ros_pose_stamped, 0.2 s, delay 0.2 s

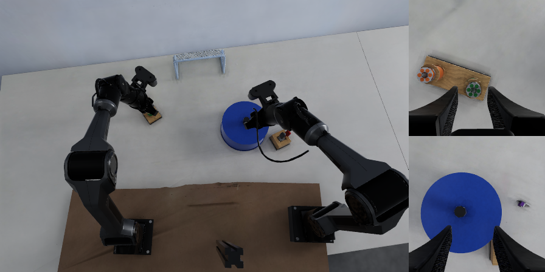R 331 -152 168, 37 16 -91, 38 -93 -1, 47. L 433 229 104, 23 -20 -95, -68 -74 -1, 37. Camera -11 44 991, 33 -1 -95, -7 -100 -1
right_pose: {position: {x: 0.3307, y: -0.1519, z: 0.1683}, orientation: {x: -0.960, y: -0.188, z: -0.203, w: 0.042}}
right_gripper: {position: 0.0472}
left_pose: {position: {x: 0.4327, y: 0.2293, z: 0.1039}, orientation: {x: 0.920, y: -0.360, z: 0.144, w: 0.052}}
left_gripper: {position: 0.0366}

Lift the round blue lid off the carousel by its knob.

right_pose: {position: {x: 0.3390, y: -0.1268, z: 0.1406}, orientation: {x: -0.963, y: -0.216, z: -0.155, w: 0.037}}
right_gripper: {position: 0.0458}
left_gripper: {position: 0.0378}
